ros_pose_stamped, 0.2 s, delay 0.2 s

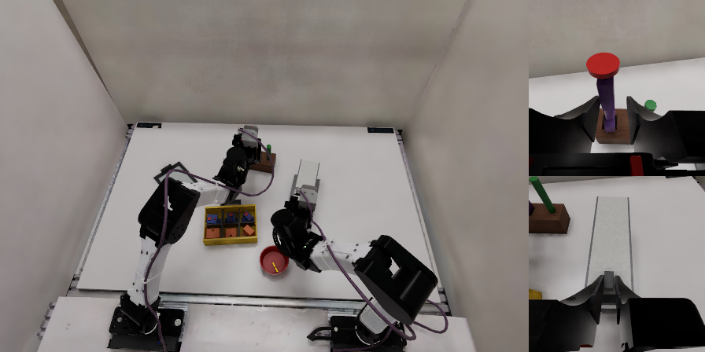R 340 -126 120, 95 -20 -24, -20 -98 1, 12. L 572 45 145, 99 -16 -2, -16 -99 -1, 38. Camera -127 -36 968, 56 3 -83, 4 -100 -1
right_pose: {position: {x: 0.3395, y: -0.1255, z: 0.1203}, orientation: {x: 0.784, y: -0.078, z: 0.612, w: 0.067}}
right_gripper: {position: 0.0121}
left_pose: {position: {x: 0.5717, y: 0.0454, z: 0.1448}, orientation: {x: 0.712, y: -0.061, z: 0.697, w: 0.052}}
left_gripper: {position: 0.0376}

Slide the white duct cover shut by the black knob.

right_pose: {position: {x: 0.3204, y: -0.1232, z: 0.1203}, orientation: {x: 0.789, y: -0.081, z: 0.605, w: 0.065}}
right_gripper: {position: 0.0000}
left_pose: {position: {x: 0.5716, y: 0.0453, z: 0.1446}, orientation: {x: 0.712, y: -0.061, z: 0.697, w: 0.053}}
left_gripper: {position: 0.0377}
